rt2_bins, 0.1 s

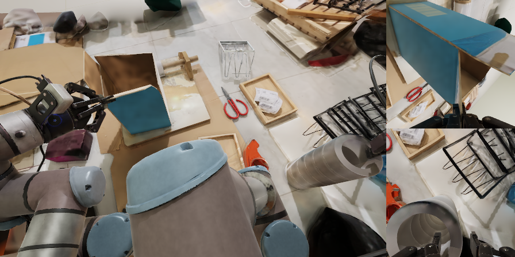R 218 -456 313, -1 1 -100, -11 -99 -1, 44. L 335 246 365, 73 -49 -48, 65 28 70, 3. Camera 72 -1 760, 42 4 -91, 4 -100 -3

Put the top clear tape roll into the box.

0 128 128 126 128 128 128 126 128 128 128 128 128 128 254
